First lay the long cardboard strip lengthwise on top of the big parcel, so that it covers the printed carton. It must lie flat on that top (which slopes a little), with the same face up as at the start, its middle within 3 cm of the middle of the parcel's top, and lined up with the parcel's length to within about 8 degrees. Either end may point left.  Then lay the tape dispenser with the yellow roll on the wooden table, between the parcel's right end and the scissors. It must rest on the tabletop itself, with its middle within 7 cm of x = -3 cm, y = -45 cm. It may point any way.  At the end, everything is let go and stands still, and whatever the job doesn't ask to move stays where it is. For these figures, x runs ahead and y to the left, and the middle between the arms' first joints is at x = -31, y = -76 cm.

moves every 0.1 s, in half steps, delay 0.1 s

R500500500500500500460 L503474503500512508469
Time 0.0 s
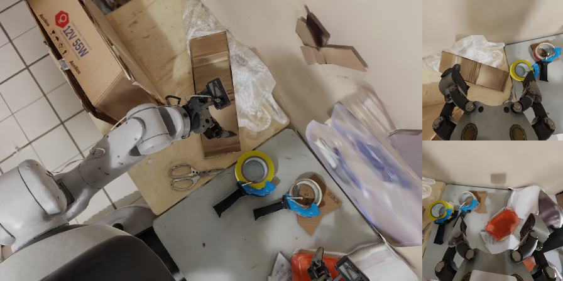C577 R583744226559558556569498428121e488737146 L514738322573559533540501408120e406733265

R500500500500500500460 L506448505501526514469
R500500500500500500460 L509424517505530512479
R500500500500500500460 L509426517505528515495
R500500500500500500462 L509428517505528515500e517450639
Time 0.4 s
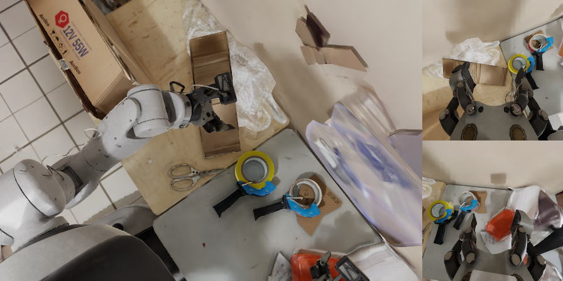C577 R583744226559558556569498428064e488737146 L515728322571569517519504402090e410728281

R500500500500500500476 L509426517505528515500e477408678
R500500500500500500491 L502434518507530519500
L504436517507530519500
L507434517505528518500e496368615
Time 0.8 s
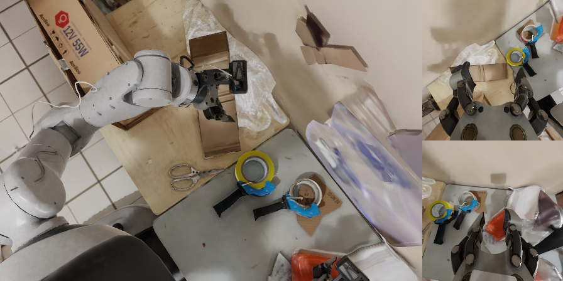C577 R583744226559558556569498428041e488737146 L516714322565576502496506400090e411711309

L505432518505528518500e502364596
L504432520505528518500
L507432517505528518500
L508430515504528517500e521366543
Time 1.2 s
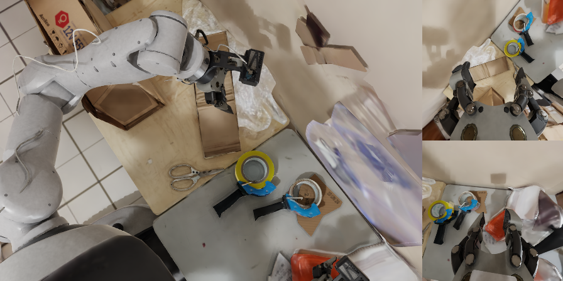C577 R583744226559558556569498428041e488737146 L517702323553584489473505404090e413686325

L507430517504528517500
L504434520505524515500
L505446515505520512500
L504456514503516511500
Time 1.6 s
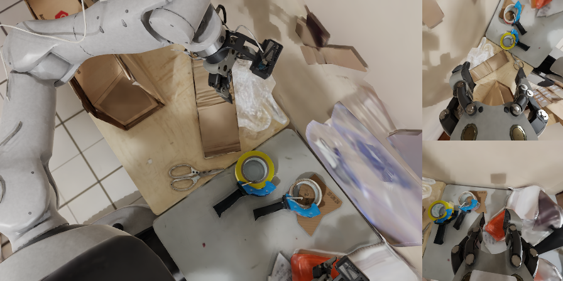C577 R583744226559558556569498428041e488737146 L518690324541589481454502411090e418663330

L502474510502508507500e510436495
L500478508503506506500
L500480506502508507500
L504478504502508504500
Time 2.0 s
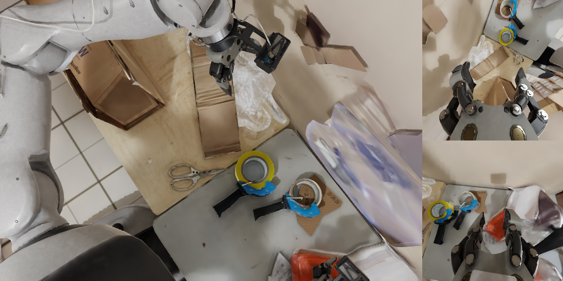C577 R583744226559558556569498428041e488737146 L518685325535591479448500415090e420651329

L502482504502508504500
L500486503502506504500
L502486504502504504500
L502486504502506504500
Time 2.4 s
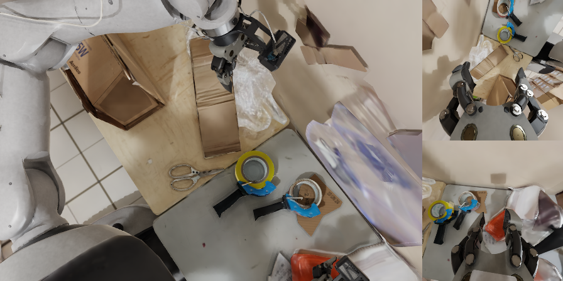C577 R583744226559558556569498428041e488737146 L518682325531592478444499417090e423644327

L502486504502506504500
L500490503
L500496503
Le498486496
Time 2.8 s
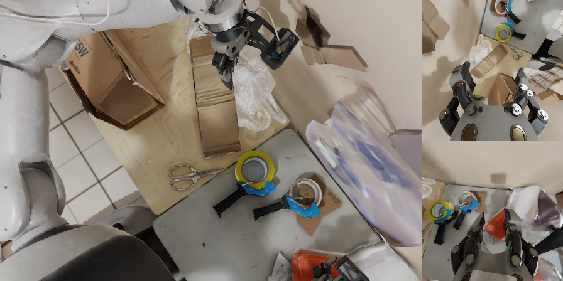C577 R583744226559558556569498428041e488737146 L518680326529593477442498419090e424640326

Le498488496
hold
hold
hold
